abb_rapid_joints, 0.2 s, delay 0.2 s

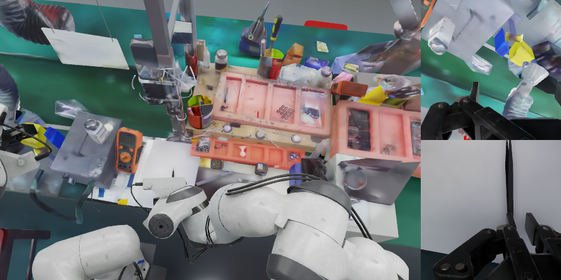R joints 67 31 3 -118 -61 152 -68, 256 215 23, 46 8 -89, 17 -99 0, 19. L joints 25 -64 16 -154 15 118 -3, 244 600 424, 38 26 -89, -57 82 0, 87. Camera -12 38 1136, 42 6 -90, 15 -99 0
T_ROB_R: MoveAbsJ [66.7,31.3,2.8,-118.1,-60.6,151.8,-68.4], vmax, fine, tool0;
T_ROB_R: g_MoveTo 18.9;
T_ROB_L: MoveAbsJ [25.5,-64.2,16.3,-153.6,14.7,117.9,-3.1], vmax, fine, tool0;
T_ROB_L: g_MoveTo 87.1;

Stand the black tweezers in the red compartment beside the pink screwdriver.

T_ROB_R: MoveAbsJ [66.1,33.3,3.6,-116.1,-59.2,151.6,-70.5], vmax, fine, tool0;
T_ROB_R: g_MoveTo 19.4;
T_ROB_L: g_MoveTo 87.2;
